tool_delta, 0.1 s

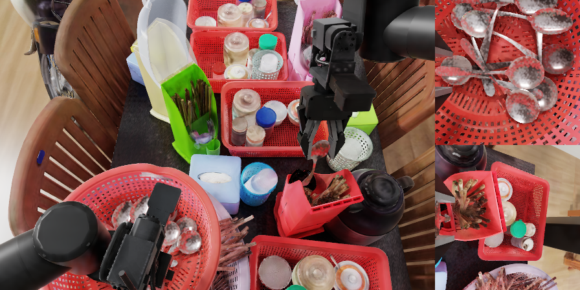R 194 566 298, 2 83 -55, -100 0 -4, 38. L -129 680 89, -9 100 -2, 96 8 -27, 35. Camera 880, 0 88 48, 100 0 0

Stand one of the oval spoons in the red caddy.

R486500526500500500489 L505501517505490501491
